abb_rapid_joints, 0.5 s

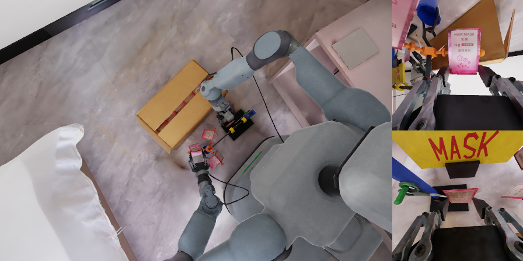R joints 16 75 -107 71 15 41 -54, 269 -103 136, -59 2 -81, 12 99 -6, 58. L joints 21 -19 90 -117 142 21 40, 308 157 235, 73 -48 -49, 60 80 11, 59. Camera 289 177 1285, 9 -10 -99, -75 -66 0
T_ROB_R: MoveAbsJ [15.9,75.3,-107.5,70.5,14.8,40.6,-54.2], vmax, fine, tool0;
T_ROB_R: g_MoveTo 58.2;
T_ROB_L: MoveAbsJ [20.5,-18.5,90.2,-117.0,141.8,21.3,40.4], vmax, fine, tool0;
T_ROB_L: g_MoveTo 58.7;

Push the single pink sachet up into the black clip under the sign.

T_ROB_R: MoveAbsJ [12.2,73.3,-103.2,69.9,13.7,40.4,-57.0], vmax, fine, tool0;
T_ROB_R: g_MoveTo 17.9;
T_ROB_L: MoveAbsJ [20.4,-18.5,90.1,-117.1,141.7,21.2,40.4], vmax, fine, tool0;
T_ROB_L: g_MoveTo 48.8;
